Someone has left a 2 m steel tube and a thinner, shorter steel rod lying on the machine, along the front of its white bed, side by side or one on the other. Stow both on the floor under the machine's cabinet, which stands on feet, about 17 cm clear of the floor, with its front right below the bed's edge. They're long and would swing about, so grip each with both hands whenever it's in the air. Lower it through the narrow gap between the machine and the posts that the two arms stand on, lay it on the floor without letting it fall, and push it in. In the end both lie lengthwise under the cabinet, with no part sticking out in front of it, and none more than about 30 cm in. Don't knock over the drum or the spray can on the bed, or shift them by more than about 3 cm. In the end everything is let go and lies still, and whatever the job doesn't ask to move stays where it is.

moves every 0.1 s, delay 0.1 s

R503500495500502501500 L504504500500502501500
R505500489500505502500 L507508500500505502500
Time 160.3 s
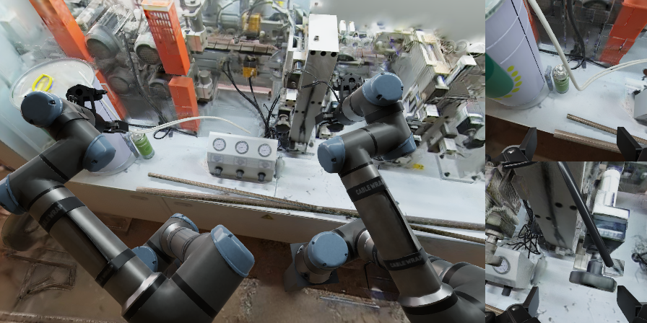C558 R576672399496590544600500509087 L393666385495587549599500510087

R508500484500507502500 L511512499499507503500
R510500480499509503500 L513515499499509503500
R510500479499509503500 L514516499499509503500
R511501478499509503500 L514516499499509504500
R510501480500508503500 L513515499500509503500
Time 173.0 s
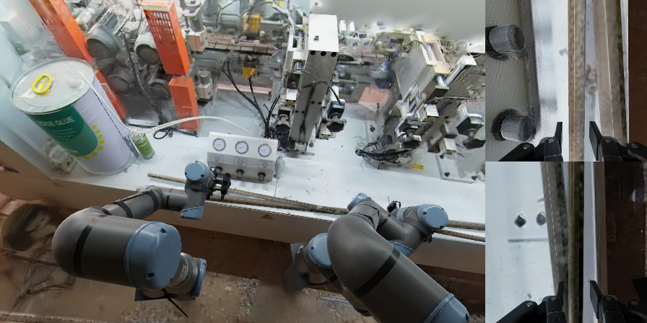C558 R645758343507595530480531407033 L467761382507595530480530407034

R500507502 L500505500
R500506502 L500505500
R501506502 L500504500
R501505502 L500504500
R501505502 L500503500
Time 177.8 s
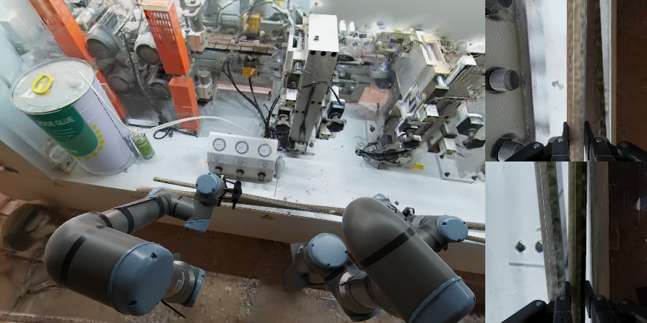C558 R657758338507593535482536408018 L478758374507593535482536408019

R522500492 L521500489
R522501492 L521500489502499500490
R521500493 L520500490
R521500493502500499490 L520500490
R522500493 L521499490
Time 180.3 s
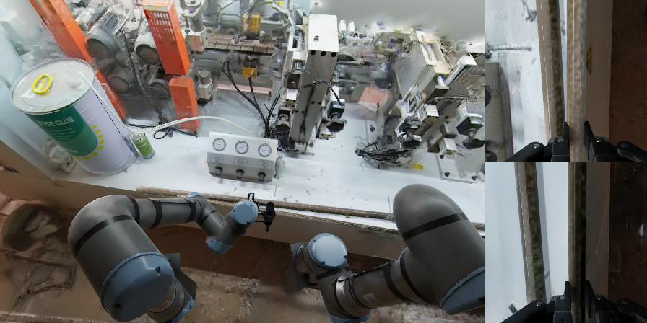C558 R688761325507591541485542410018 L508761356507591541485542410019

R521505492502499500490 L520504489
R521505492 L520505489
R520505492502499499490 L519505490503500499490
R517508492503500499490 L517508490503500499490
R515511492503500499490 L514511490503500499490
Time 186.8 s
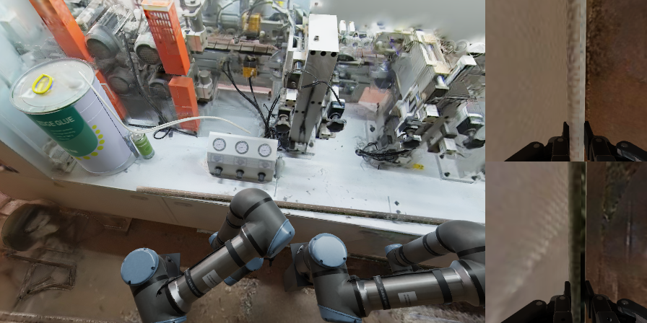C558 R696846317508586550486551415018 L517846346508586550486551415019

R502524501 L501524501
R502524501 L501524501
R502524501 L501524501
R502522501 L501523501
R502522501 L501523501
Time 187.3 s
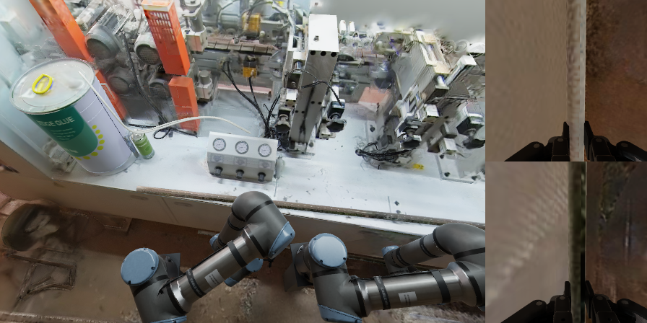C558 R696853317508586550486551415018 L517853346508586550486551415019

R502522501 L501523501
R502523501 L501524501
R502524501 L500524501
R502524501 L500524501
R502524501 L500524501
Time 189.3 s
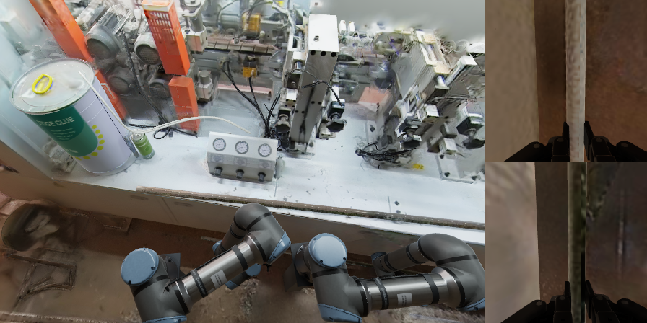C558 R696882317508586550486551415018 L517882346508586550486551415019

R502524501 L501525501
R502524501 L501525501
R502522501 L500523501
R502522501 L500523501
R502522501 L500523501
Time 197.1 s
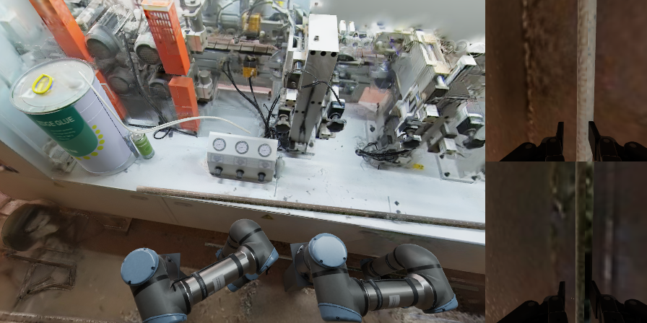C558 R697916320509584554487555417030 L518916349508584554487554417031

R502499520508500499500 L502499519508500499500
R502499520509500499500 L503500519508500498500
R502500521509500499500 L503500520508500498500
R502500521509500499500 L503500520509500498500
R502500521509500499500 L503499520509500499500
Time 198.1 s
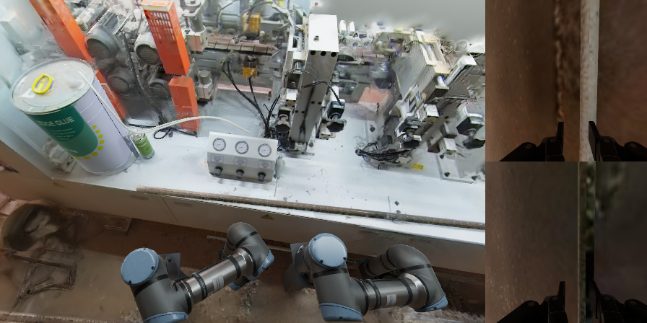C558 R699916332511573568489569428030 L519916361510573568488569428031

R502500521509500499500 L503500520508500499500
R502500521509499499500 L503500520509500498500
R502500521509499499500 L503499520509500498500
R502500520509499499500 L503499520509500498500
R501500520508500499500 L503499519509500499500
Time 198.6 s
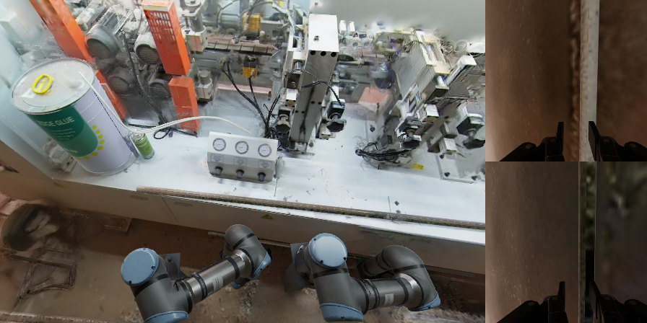C558 R700915338512566574490575435030 L521915367512566574490575435031

R501500520508500499500 L502500519509500499500
R500497510506500499500 L501498509506500499500
R499495500504500500500 L499496499503500499500
R497493491 L498493490
R497493486500500500500 L498493486
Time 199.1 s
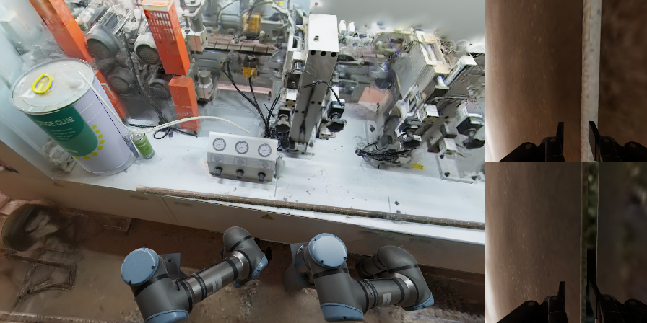C558 R700915342512561578491579440030 L521915370512561578491579440031

R497491482 L499491482499500500500
R499489481498500500500 L499490482
R498489479 L499489480498500500500
R498488479498500501500 L499489479
R498488478497500501500 L499488479498500500500
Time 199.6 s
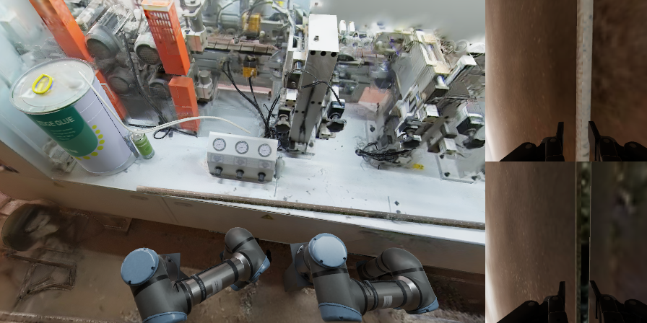C558 R699912336512562578490579439030 L520912365512562578491579439031

R498488478 L498488479
R499491483 L499491484
R498482474496500500500 L498483475496501501500
R496473465494500501500 L497475466494501501500
R495461460492500501500 L496463460492501501500
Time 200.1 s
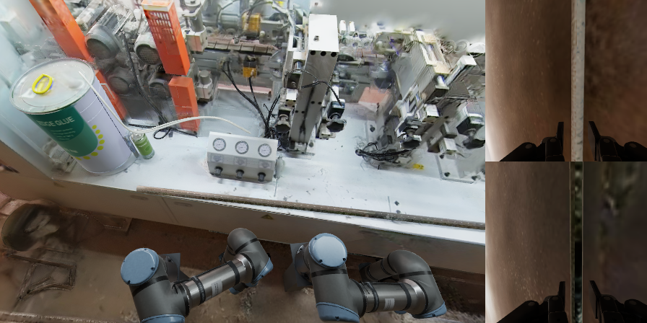C558 R698908329512564576490577436030 L519908359511564576490577437031

R495451458490500501500 L495454457490500501500
R496459467492500501500 L496462467492500501500
R497470478494500501500 L498472478494500500500
R498482487497500500500 L499483487497500500500
R499491493 L500491493
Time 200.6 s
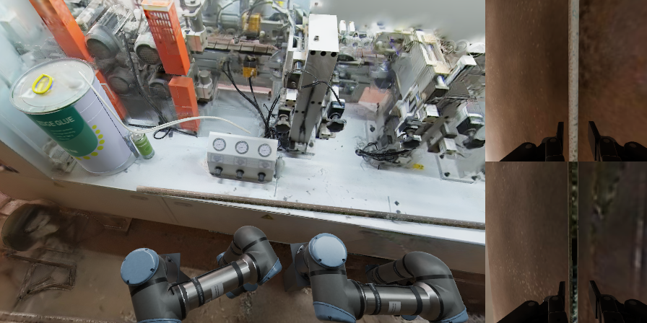C558 R697897320511570570489571431030 L517898349511570571489572431031

R500495497 L501496496
R501498498 L501498498
R502498499 L501499499
R502499499
R502499499
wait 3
R501488499499500500500 L501489499499500500500
R501477499498500501500 L501479499
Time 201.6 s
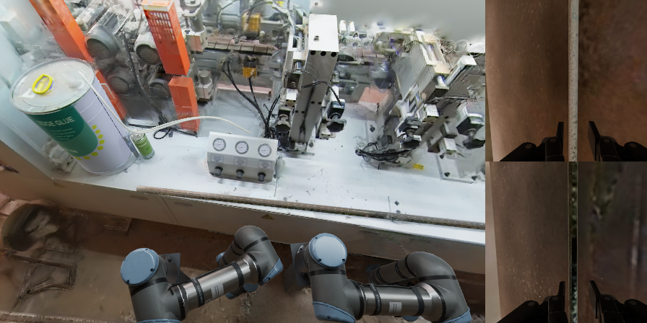C558 R697896319511571570489571430030 L517897348511570571489571431031

R500460499497500501500 L500462498497500500500
R499446499496500501500 L500448498496500501500
R499436499496500501500 L499438498496500501500
R499430499495500501500 L499432498495500501500
R499426498495500501500 L499430498495500501500
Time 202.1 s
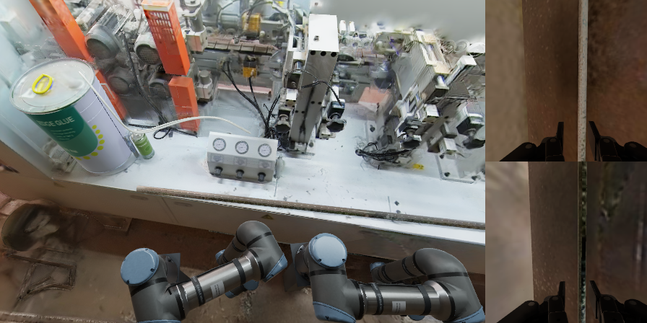C558 R697882318511573567488568428030 L518883347511572568488569429031

R499425498495500501500 L499429497495500501500
R498424498495500501500 L498428497495500501500
R498424498495500501500 L498428497495500501500
R498424498495500501500 L498427497495500501500
R498424498495500501500 L498428498495500501500
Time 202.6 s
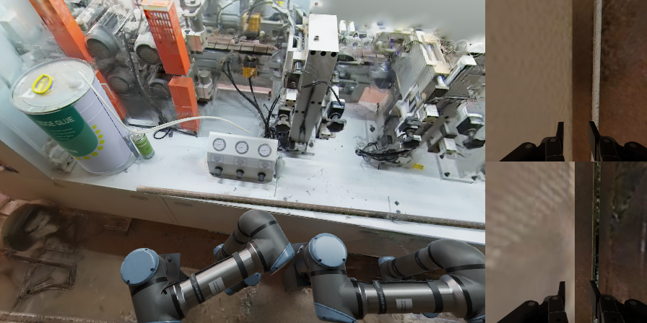C558 R697859317510577563488564424030 L518861347510576564488565425031

R498424499495500501500 L498428498495500501500
R498424499495500501500 L498428498495500500500
R497424499495500501500 L498428497495500501500
R497424498495500501500 L498428497495499501500
R497425498495500501500 L498428497495499501500
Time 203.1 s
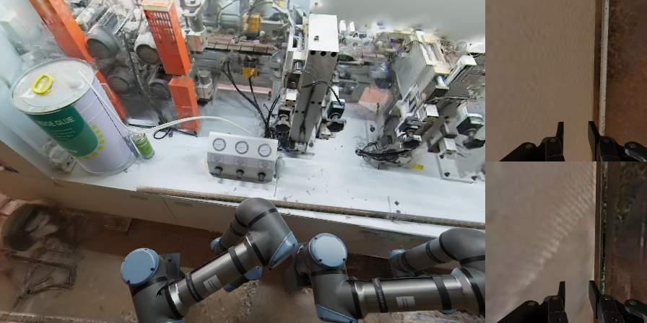C558 R697836317509580559487560421030 L518839346510579560487561422031

R498425498495500501500 L497428497495499501500
R498425499495500501500 L497428497495500501500
R498424499495500501500 L497428498495500501500
R498424500495500501505 L498428498495500501500
R498424501494500501505 L498428499495500501500
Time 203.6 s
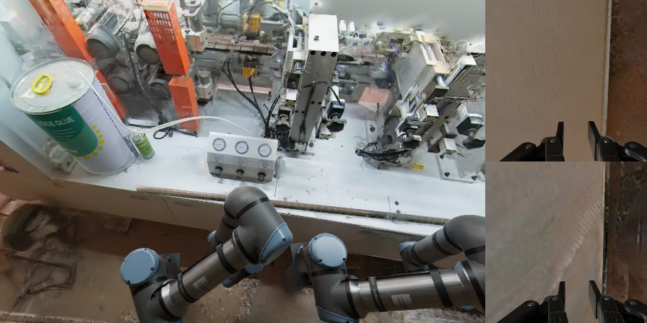C558 R697813316509583555487556418030 L517817345509582556487557419031

R498425503494500501510 L498428500494500501507
R499425504493500501510 L498428501494500501507
R499425506492500501513 L498428503493500501512
R499425507492500501510 L499428504493500501512
R500426511490500502512 L499428506492500501512
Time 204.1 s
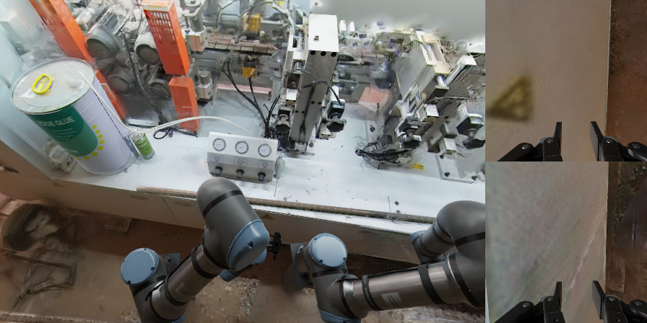C558 R697790317508587549486550414040 L517795345508586551486552416038

R500426514488500502510 L499429508491500501510
R501429521485500502508 L500430512489500502510
R503431528482500503506 L500431516487500502508
R504438537478500503500 L502433524483499503506
R506443545475500504500 L503436531480499503505
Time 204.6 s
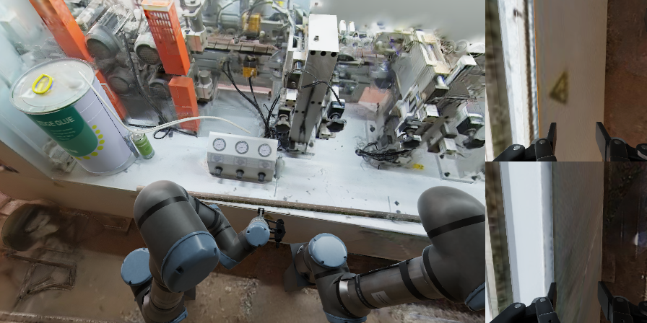C558 R698768323505593536485536408050 L518774349507591541485542410050

R505458542478500503500 L503449530481499503500
R505470536482500502500 L502462526483500502500
R503481528487500501500 L502473521486500502500
R503489523490500501500 L501481517489500501500
R503493519492500501500 L502486515490500501500
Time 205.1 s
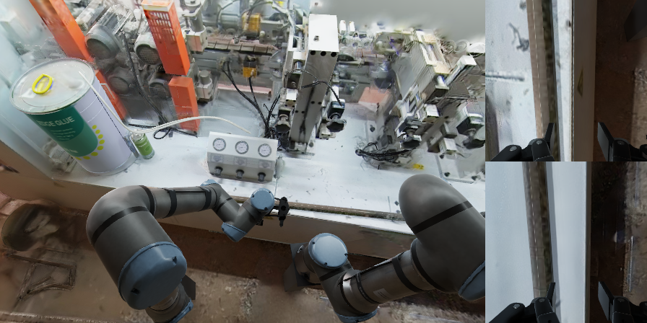C558 R699758333502599516484517403051 L519762356504597524485525404052

R502496516494500501500 L501489513492500501500
R502497514495500501500 L501491512493500501500
R502498513495500501500 L501492510494500501500
R502499512496500501500 L501493509494500501500
R501500510496500501500 L501494508495500501500
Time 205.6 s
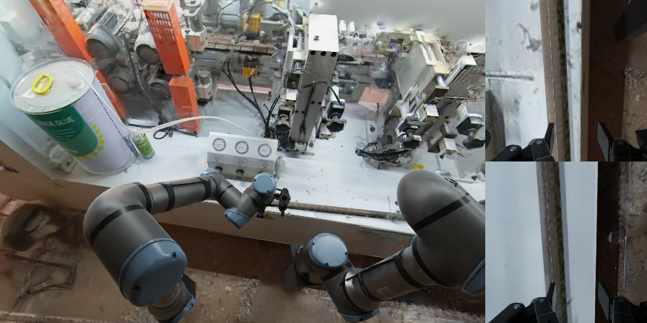C558 R700756338502599511484511402051 L519759360503599517484517403052

R501500509497500500500 L501496508495500501500
R501501508497500500500 L501497508495500501500
R501501508 L501498507495500501500
R501501508497500501500 L501499507495499501500
R501501507 L501500507496499501500
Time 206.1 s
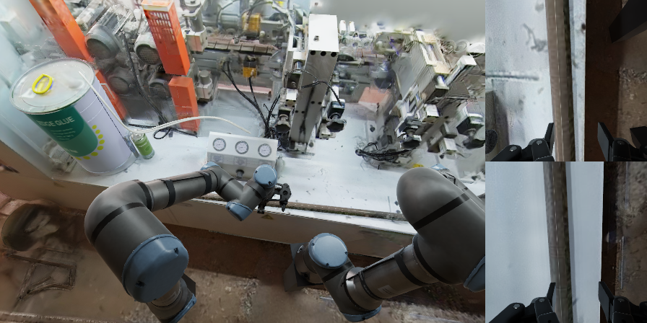C558 R700756340502600508484508402051 L520758362502599512484512402052

R501501506 L501500506496499500500
R501501506 L500500506497500500500
R500501505498500500500 L500500505497500500500
R500501505 L500500505497500501500
R500501505 L500500505497500501500
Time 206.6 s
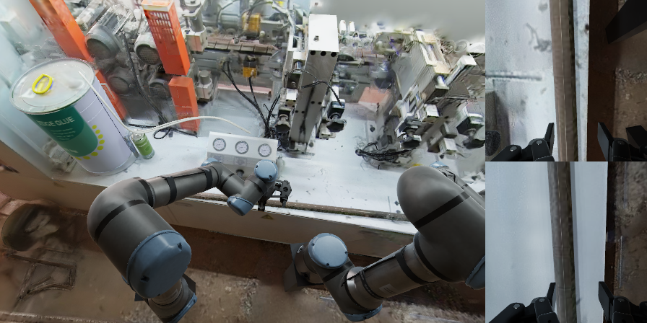C558 R700756341501600506484506401051 L520757363501600508484508402052

R500501505498500500500 L500500505497500501500
R501501505 L500500505497500501500
R501502505 L500500505497500500500
R501502505498500501500 L501500505497500500500
R501502505 L501500505496500500500
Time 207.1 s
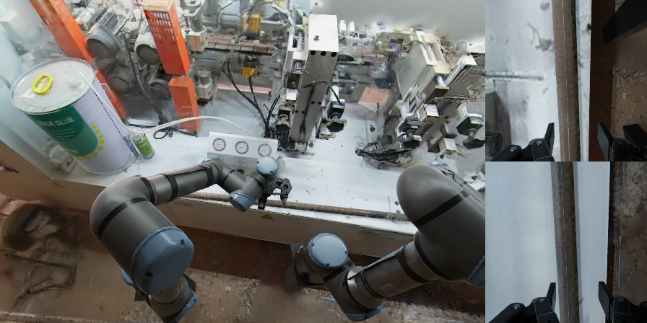C558 R701756343501600504484504401051 L520757364501600505484506401052

R500502505 L501500505497500501500
R500501504 L500500504
R500501503 L500501503
R500501502 L500501502
R500502502
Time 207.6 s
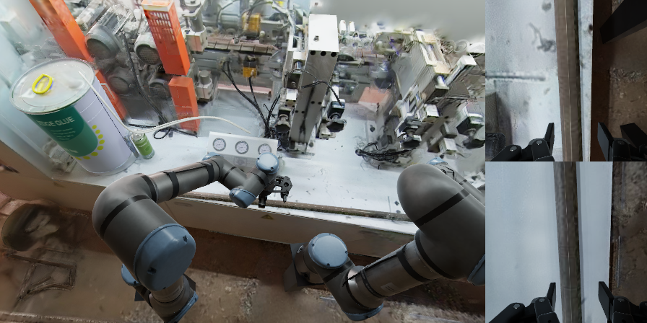C558 R701756344501600503484503401051 L520757365500600503484503401052

R500502501
R500502501
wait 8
R500503501500499500500 L500503501500499500500
R500507503500498500500 L500506502500498500500
R500511504499497500500 L500509503500497499500
R500513505499496500500 L500511504500496500500
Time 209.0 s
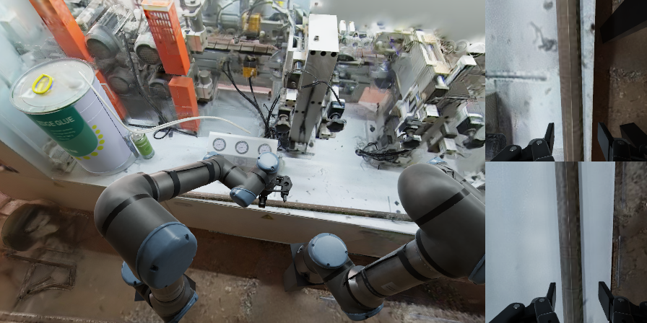C558 R701757344500600503485503401051 L520758366500600503485503401052

R500515505499496500500 L500512504500496500500
R499515503500497500500 L500513503499497500500
R499514502 L500513502
R499513501 L500512501
R499512500 L500512500
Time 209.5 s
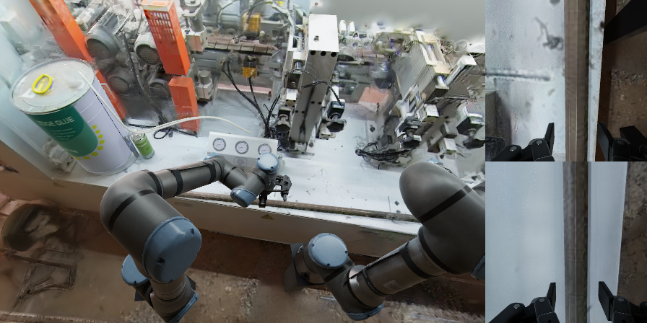C558 R701761346501600503488503401051 L520761367500600503488503401052

R499511500 L500511499
R499511500 L500510499
R499510500 L500510499
R498509500 L499509499
R498508500 L499508499
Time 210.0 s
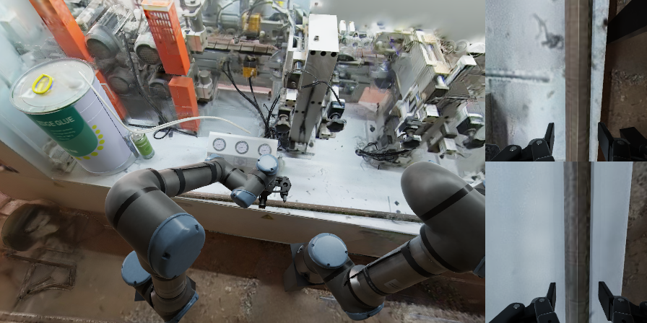C558 R701764346501600503488503401051 L520764367500600502488502401052

R498507500 L499507499
R499507500 L500507499
R499506500 L500506499
R499506500 L500506499
R499505499 L500506499
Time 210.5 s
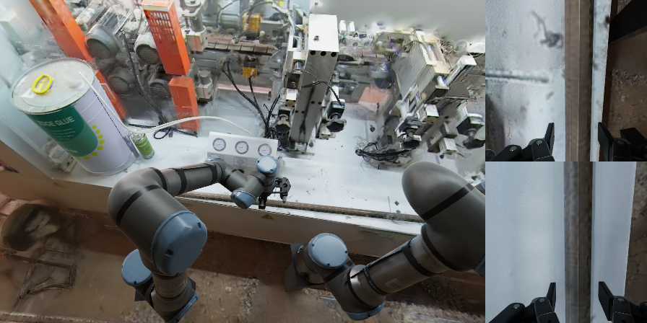C558 R701766346501600503488503401051 L520766367500600502488502401052

R498504499 L500504499
R498504499 L500504499
R498504499 L500504499
R499504500 L500505499
R499504500 L500504499
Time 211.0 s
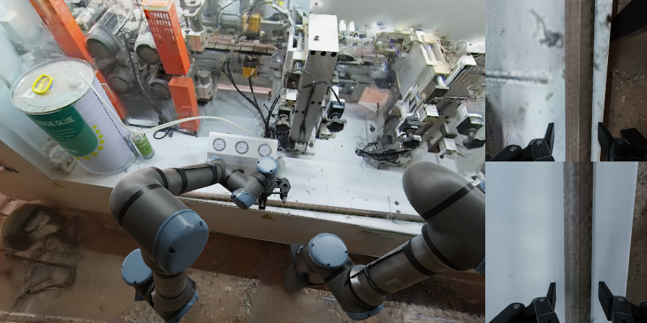C558 R701767346501600503488503401051 L520767367500600502488502401052

R499504500 L500505499
R499505500 L500505499
R498504499 L500504499
R498504499 L500504499
R498504499 L499503499
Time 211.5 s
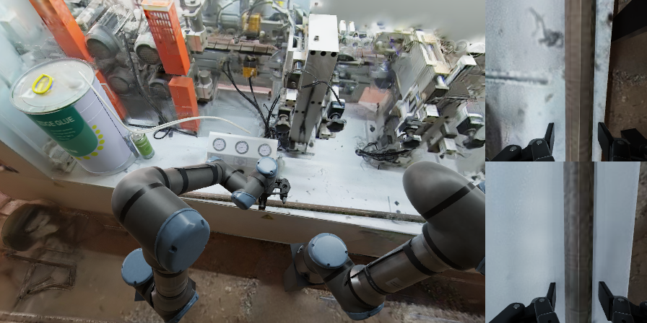C558 R701768346501600503488503401051 L520768367500600502488502401052

R498503499500500501460 L499503499500500500460
R499502500500500501460 L499502499500500500460
R499501500500500501460 L500502499500500500460
hold
R499500500500500500460 L500501499500500500460
